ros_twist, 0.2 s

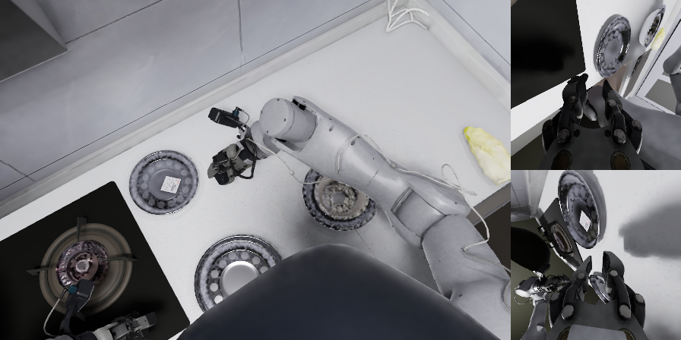R 518 -93 63, 20 68 -70, -20 -67 -71, 18. L 297 174 112, 0 -71 -71, 0 -71 71, 24. Camera 172 3 938, 32 -20 -93, -52 -85 0

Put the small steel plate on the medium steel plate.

right_twist: {linear: {x: 0.048, y: 0.007, z: -0.003}, angular: {x: 0.00, y: 0.01, z: -0.11}}
right_gripper: {position: 0.024}
left_twist: {linear: {x: 0.000, y: 0.000, z: 0.000}, angular: {x: 0.00, y: 0.00, z: 0.00}}
left_gripper: {position: 0.024}
